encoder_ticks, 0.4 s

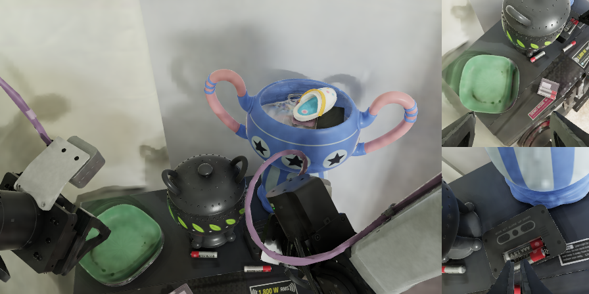R joints 31 95 22 23 12 43, 296 -62 71, 65 15 -75, -16 -93 -32, 4. L joints 21 64 47 -53 33 55, 246 198 224, 45 -40 -80, -64 -77 2, 58. Camera -38 38 652, 67 -2 -74, -7 -100 -3
2405,3129,2294,2314,2190,2538,4,2289,2777,2581,1442,2419,2672,58

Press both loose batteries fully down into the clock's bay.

2382,3093,2308,2174,2164,3079,3,2289,2777,2581,1442,2419,2672,58
